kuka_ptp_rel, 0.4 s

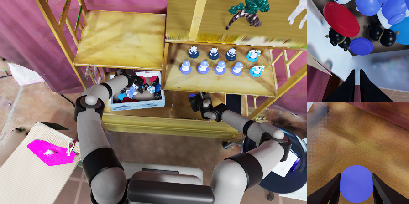R joints -50 44 -80 -85 69 7 9, 498 -146 38, 62 34 -71, 48 -88 -1, 42. L joints -68 22 -89 -58 -11 30 -54, 555 245 72, 19 37 -91, -97 19 -12, 7. Camera -28 40 1135, 41 1 -91, 6 -100 1

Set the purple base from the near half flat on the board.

R: PTP_REL {A1 0.61, A2 -1.39, A3 0.46, A4 1.86, A5 -0.43, A6 0.02, A7 -0.47}
R: GRIP(36.8)
L: PTP_REL {A1 0.76, A2 -0.26, A3 0.26, A4 0.86, A5 -0.38, A6 -0.40, A7 0.45}
L: GRIP(6.4)
